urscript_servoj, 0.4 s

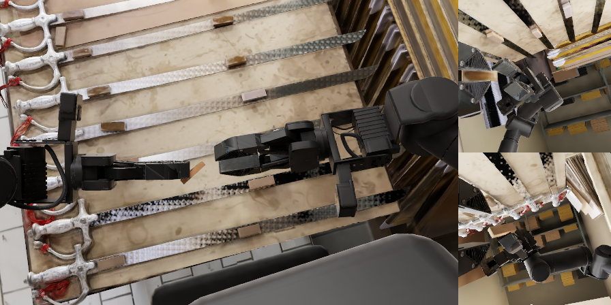R joints -17 -45 44 -89 43 -54 -3, 313 9 126, 7 99 -11, 31 9 95, 40. L joints -20 46 -31 -94 71 65 -58, 308 77 124, -16 -98 -12, -33 -6 94, 15. Camera 151 32 802, 24 -5 -97, -21 -98 0
servoj([-0.2931, -0.7921, 0.7635, -1.5575, 0.7503, -0.9498, -0.0492]) # right
rq_move(161) # right
servoj([-0.3462, 0.8115, -0.5377, -1.6473, 1.2359, 1.1365, -1.0055]) # left
rq_move(220) # left

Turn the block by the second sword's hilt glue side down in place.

servoj([-0.3057, -0.7344, 0.6644, -1.5636, 1.1176, -1.0400, -0.3467]) # right
servoj([-0.2563, 0.7097, -0.3718, -1.5676, 1.6627, 1.3280, -0.6018]) # left
rq_move(255) # left
